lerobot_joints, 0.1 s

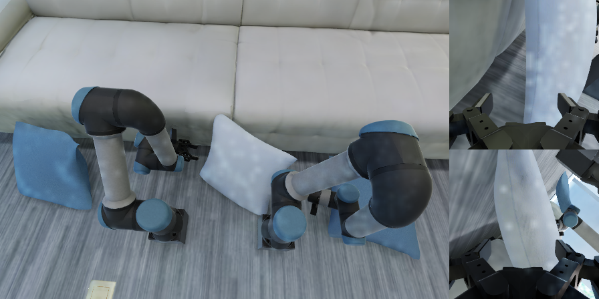R joints -271 -67 146 -95 -73 54, 204 -296 161, 31 92 -26, -55 39 73, 85. L joints -181 -53 144 -187 -154 57, 360 154 167, 3 -90 -44, -89 -23 39, 85. Camera -156 -19 1214, 46 3 -89, 6 -100 0
{"right_j1.pos": -271.1, "right_j2.pos": -66.5, "right_j3.pos": 145.8, "right_j4.pos": -94.9, "right_j5.pos": -73.4, "right_j6.pos": 54.1, "right_grip.pos": 100, "left_j1.pos": -181.1, "left_j2.pos": -53.1, "left_j3.pos": 143.9, "left_j4.pos": -187.4, "left_j5.pos": -153.6, "left_j6.pos": 56.5, "left_grip.pos": 100}

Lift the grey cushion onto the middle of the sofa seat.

{"right_j1.pos": -270.4, "right_j2.pos": -66.8, "right_j3.pos": 146.8, "right_j4.pos": -95.9, "right_j5.pos": -72.8, "right_j6.pos": 54.4, "right_grip.pos": 100, "left_j1.pos": -183.6, "left_j2.pos": -51.5, "left_j3.pos": 144.7, "left_j4.pos": -193.7, "left_j5.pos": -152.9, "left_j6.pos": 52.0, "left_grip.pos": 100}
